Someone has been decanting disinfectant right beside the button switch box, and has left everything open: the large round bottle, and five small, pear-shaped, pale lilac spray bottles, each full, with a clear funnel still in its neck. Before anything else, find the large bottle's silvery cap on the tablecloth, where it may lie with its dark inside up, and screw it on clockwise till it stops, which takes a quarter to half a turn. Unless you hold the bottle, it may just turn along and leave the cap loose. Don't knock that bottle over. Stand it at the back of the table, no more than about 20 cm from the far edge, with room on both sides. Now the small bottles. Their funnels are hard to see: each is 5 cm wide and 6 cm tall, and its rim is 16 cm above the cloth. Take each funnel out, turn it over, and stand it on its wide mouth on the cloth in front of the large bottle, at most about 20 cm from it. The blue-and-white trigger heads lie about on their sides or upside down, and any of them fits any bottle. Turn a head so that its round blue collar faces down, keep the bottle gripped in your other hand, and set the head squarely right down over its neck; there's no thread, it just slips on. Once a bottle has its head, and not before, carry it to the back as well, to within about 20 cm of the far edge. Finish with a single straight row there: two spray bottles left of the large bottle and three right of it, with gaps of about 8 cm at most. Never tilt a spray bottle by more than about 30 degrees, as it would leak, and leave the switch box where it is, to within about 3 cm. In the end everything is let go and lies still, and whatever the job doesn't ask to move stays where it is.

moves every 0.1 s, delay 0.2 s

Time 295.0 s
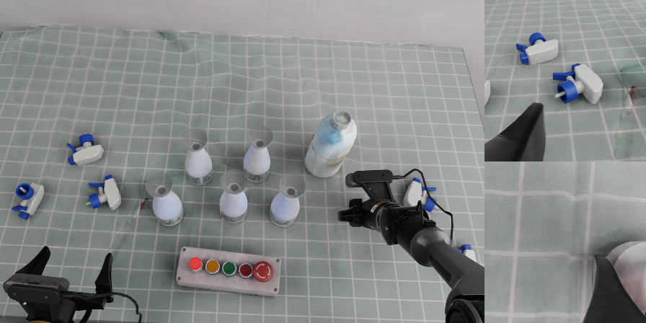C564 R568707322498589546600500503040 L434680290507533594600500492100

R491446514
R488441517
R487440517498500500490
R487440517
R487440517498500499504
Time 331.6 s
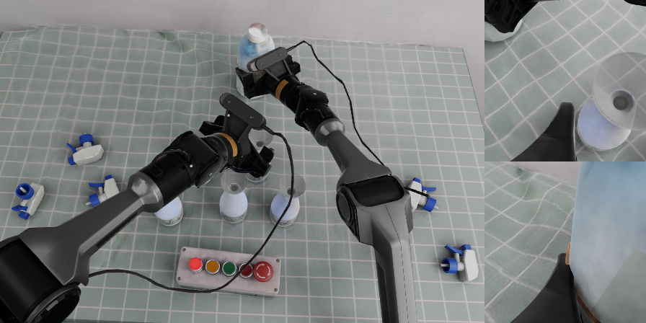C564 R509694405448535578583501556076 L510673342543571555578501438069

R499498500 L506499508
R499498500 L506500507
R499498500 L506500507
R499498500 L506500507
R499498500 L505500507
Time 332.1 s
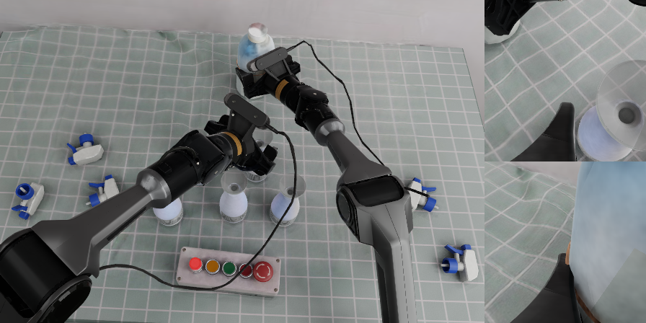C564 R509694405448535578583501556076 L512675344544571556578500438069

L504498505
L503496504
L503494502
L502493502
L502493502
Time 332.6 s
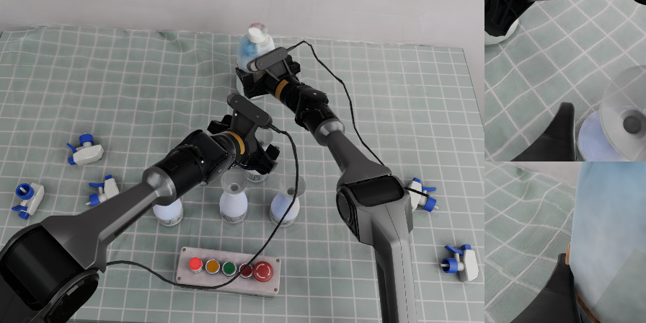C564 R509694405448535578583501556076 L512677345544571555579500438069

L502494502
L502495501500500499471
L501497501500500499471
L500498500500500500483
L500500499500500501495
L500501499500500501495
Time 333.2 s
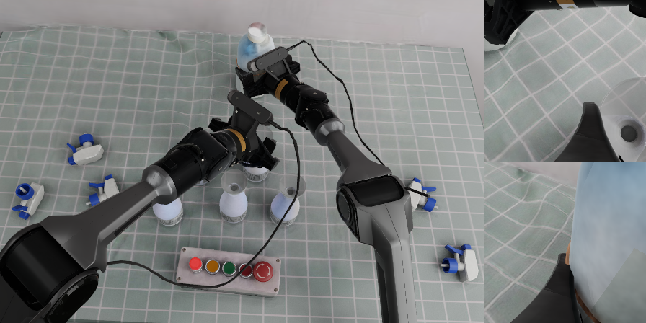C564 R509693405447534578583501556076 L513675346545570556579499438046

L499501500500500501495
L499501500500500501505
hold
hold
hold
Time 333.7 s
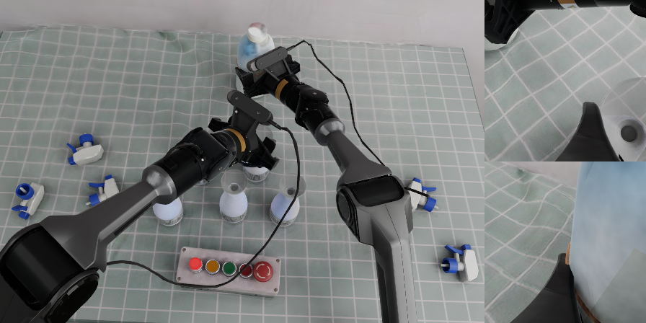C564 R509693405447534578583501556076 L513675346544570556579499439046

hold
R500500500500500500524 L500494500
R500500500500500500524 L500487500
R500501500500500500516 L500477499
R503520498496501498500 L500470499
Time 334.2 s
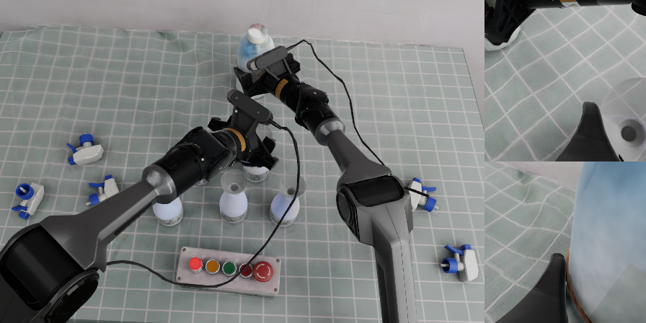C564 R508687405446530579582500557097 L513674346544570556579500439046

R507535493493502497500 L500464498
R510533489493502497500 L500460497
R514519482496501498500 L495464499498499495500
R517503478 L491470501496498491500
R519493476 L484482506492495486500
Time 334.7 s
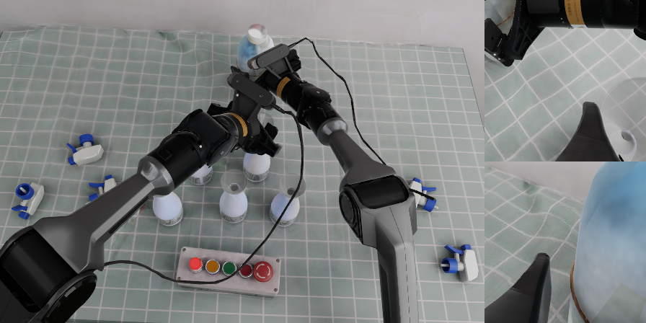C564 R510690402446533578583502556099 L513663347543571556580499440046

R519492475 L477490512489493483500
R514489473497500505460 L475496514488492481500
R509484472494501512460 L475497515488492481500
R501479475492501518461 L476500514489493480500
R495477477491501522480 L476504513488493481500
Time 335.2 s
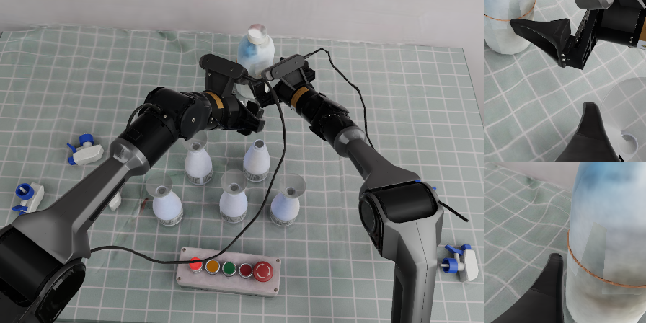C564 R516682391445530578583508556060 L503659354553568551583471452046

R490477479491500523492 L476506513488493481500
R488478480490500523500 L476508513487493481500
R486479482490500523500 L475507513487493480500
R483479483490499523500 L474506513488493479500
R481479483490499524500 L474502512489493479500
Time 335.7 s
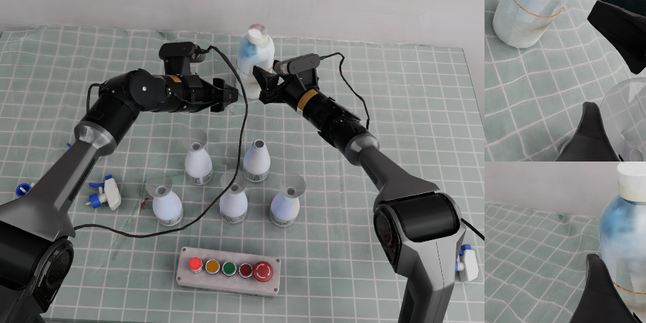C564 R513669384438518577576538552046 L492660361564561547577443470046

R481479484489499524500 L475499512489493479500
R481479484489498523500 L479494512490494478500
R481480485490498523500 L483490513490495478500
R481480485490498523500 L487484515492495477500
R481481486490498523500 L490479515492495476500
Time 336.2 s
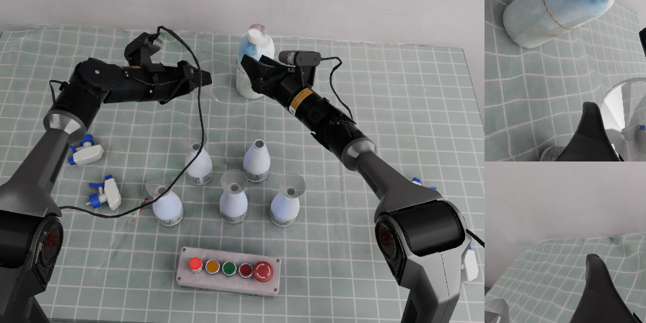C564 R506659379434505575560564548046 L482659367573551547562423488046

R481482486490497523500 L493477516492495476500
R482483486490497523500 L494475517492496476500
R482487486491497523500 L494474518492496476500
R482491486492497524500 L494474518491496476500
R483496486493497524500 L494475516492496477500
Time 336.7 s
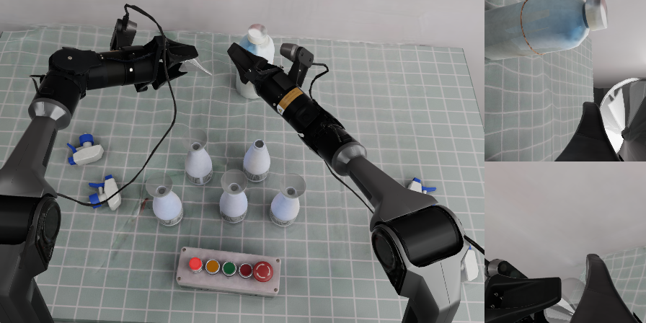C564 R497648374433488574531585542046 L478650376582531548534406504046

R483500487494497524500 L495476515493496479500
R483506492495497520500 L497483509496498485500
R482511497496497516500 L499490504498499492500
R482510506497498509500 L500495500500500496500
R483506511498499504500 L501497499
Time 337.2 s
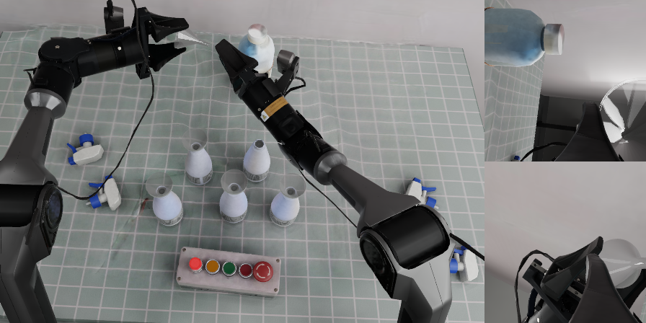C564 R491644371437472572505592540046 L476644381584520551515402514046

R485502512 L501497499
R488505509 L501497499
R489509508497500499500 L501498499
R489511508496500498500
R490511508496500498500
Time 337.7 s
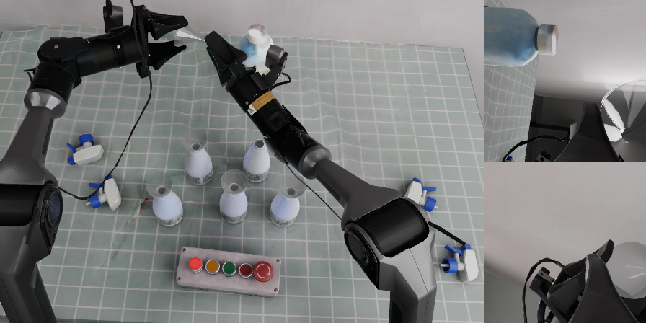C564 R486642375438468571499591541046 L476643381584518551513402513046

R490511508497499498500
R492511506497499498500
R491512506497499498500
R491512506497500498500
R492512504497500498500
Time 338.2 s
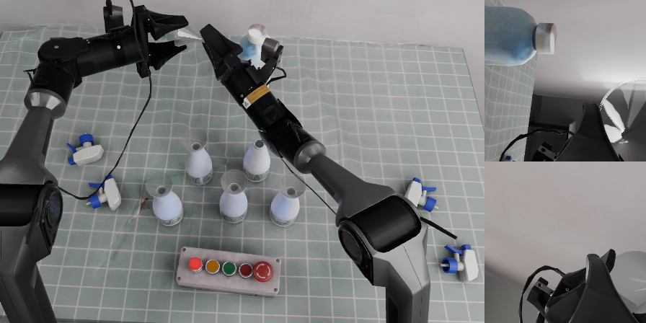C564 R485641377438468572499592540046 L476644381584518551513402513046

R493513502497499497500
R494513501498499497500
R495513501498500498500
R495513501498500497500
R495513501498500497500
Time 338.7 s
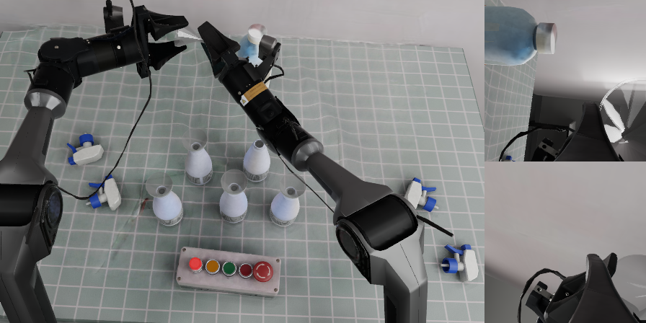C564 R484641378438468572499592539046 L476644381584518551513402513046

R496511501498500497460
R497507501499500498460
R499504500500500499474
R499501499500500500493
hold
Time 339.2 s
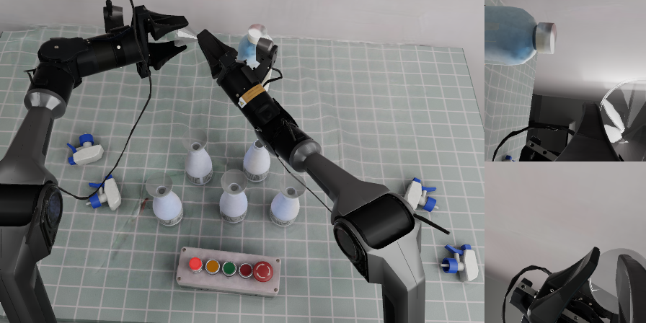C564 R483645378438471573501593537008 L476644381585517550512402513046

hold
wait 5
L500500500500500500522
L500500500500500500522
L500500500500500500513
R503500502
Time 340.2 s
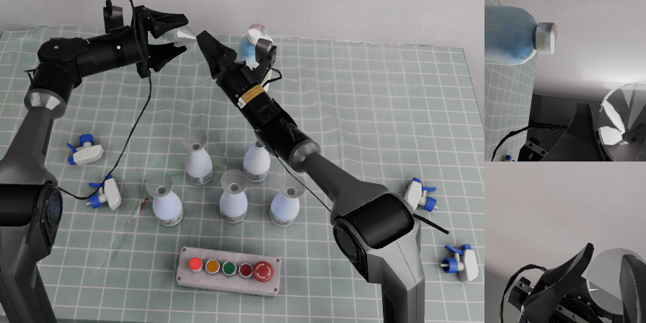C564 R482644378437471572501593538008 L476644381585517550512402513066

R504500503
R504500503
R503500502
R502500502
L496500497
L493499495
L487498491
L482494487
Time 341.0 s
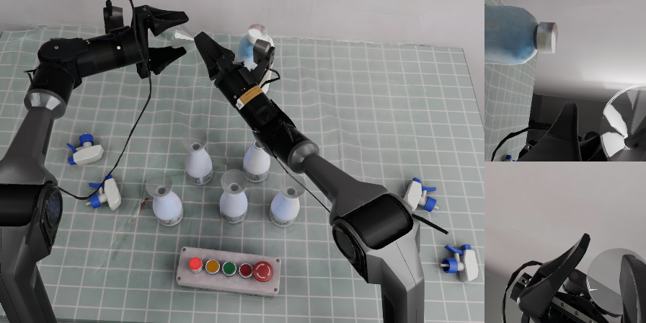C564 R482644378437471572500593537008 L476644381585518550513402514066

R500503500500501496500 L479492484
R499507500500502493500 L479492483501501501500
R498514499499503486500 L485496478501502507500
R497520498499505480500 L490501474501502513500
R497523498499505476500 L496506472501503517500
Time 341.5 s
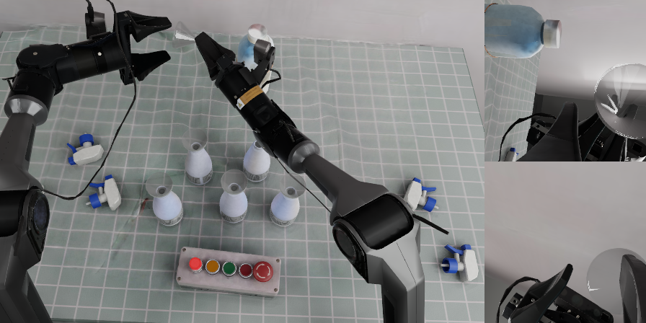C564 R483647378437476574507593536008 L467643375584521550516402514066

R497524498499505474500 L498508472501504519500
R495525496499504474500 L499510473501503519500
R494525495499504474500 L500511473500503519500
R494525495499503474500 L501511474500503519500
R495525495498503474500 L502511475500503519500
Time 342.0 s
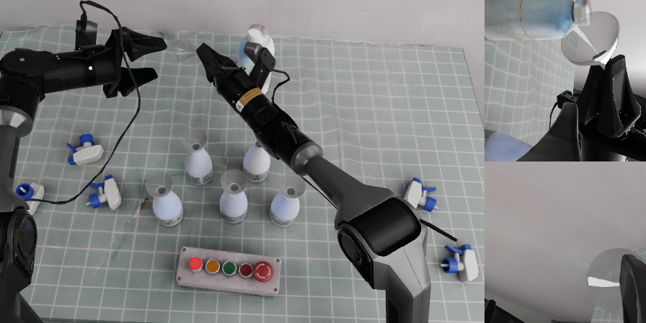C564 R483655378437496578536587533008 L466645364579538547537408511066

R498524496498502474500 L503511475500503519500
R499521497498502475500 L502511476500502518500
R499519498499500475500 L502512476501502518500
R500517498498500476500 L501512476501502518500
R501518499498498476500 L501511476501502519500
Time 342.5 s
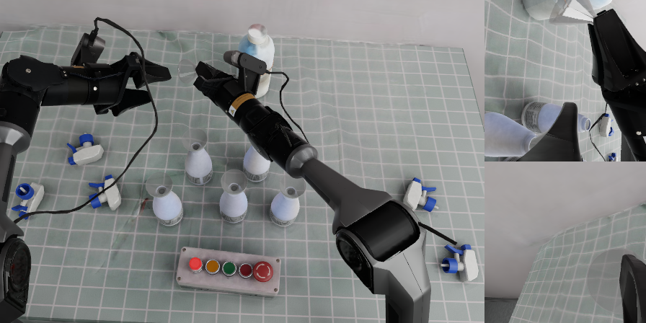C564 R483665377443521579564571528008 L466650353570557543560420507066

R501521499497497476500 L501511477501502519500
R502524500496496476500 L501510477501502518500
R503526500496494475500 L500511477501502518500
R504527500495492475500 L500511476501501518500
R505526501495492476500 L500510476502501518500
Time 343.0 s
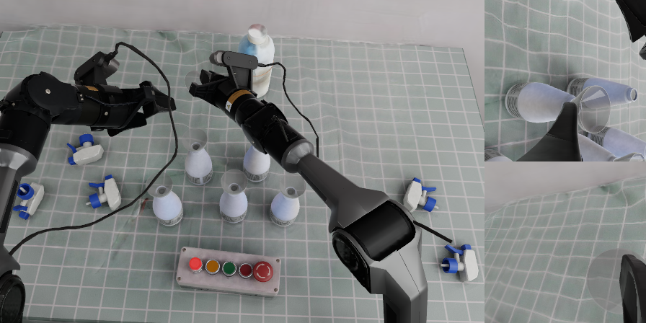C564 R485673377450544575584547528008 L467655341554574540580440501066

R508526502494491477500 L499510477502502518500
R510526502494491477500 L499510478502502518500
R512527502494490477500 L499510478502502518500
R512527502493489478500 L499510477502502518500
R512528502493488478500 L498510477503502518500
